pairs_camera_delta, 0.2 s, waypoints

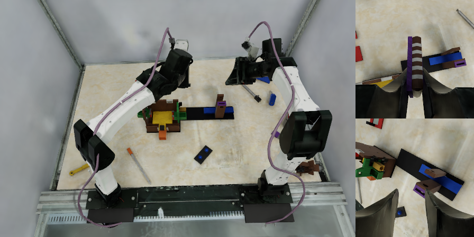R 218 -154 937, -62 -8 78, 79 -8 61, 39. L 22 -157 871, 25 -42 87, 97 9 -23, 16. Camera 963, -4 -51 -86

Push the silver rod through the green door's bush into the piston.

R: position x=+102 y=+1 z=+91 rotation rx=+12.9 ry=+10.6 rz=-9.3 grip=-1 | L: position x=-47 y=+21 z=+69 rotation rx=-23.4 ry=-1.9 rz=+14.5 grip=-16
